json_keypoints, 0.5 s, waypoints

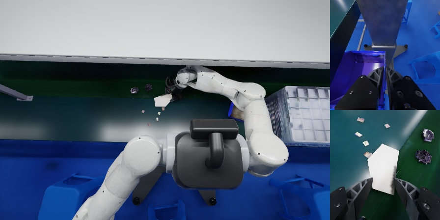R 360 105 21, -18 38 -91, 81 58 8, 49. L -31 162 -54, 0 -59 -81, -100 -1 0, 3. Camera -9 135 1030, 26 0 -96, 3 -100 1
{"right": {"points": [382.3, 60.1, 130.5, 332.2, 85.1, 18.8, 388.1, 125.4, 24.1]}, "left": {"points": [-31.5, 232.9, 43.2, -43.2, 162.3, -53.8, -19.8, 162.4, -53.9]}}

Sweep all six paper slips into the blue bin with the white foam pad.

{"right": {"points": [349.5, 59.0, 128.7, 303.5, 85.9, 17.3, 350.6, 120.0, 21.3]}, "left": {"points": [-31.3, 233.1, 43.3, -41.3, 162.4, -53.7, -21.3, 162.6, -53.8]}}
